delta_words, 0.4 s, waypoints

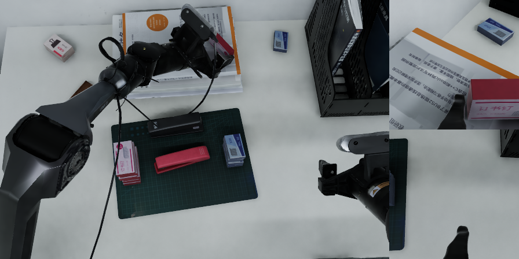R 270 678 211, -6 79 61, 100 0 10, 74. L 54 755 506, 68 52 52, 61 -1 -79, 71. Camera 854, 0 93 38, 100 0 0

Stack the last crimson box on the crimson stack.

R right 0 close 1 L tipaway 0 close 10
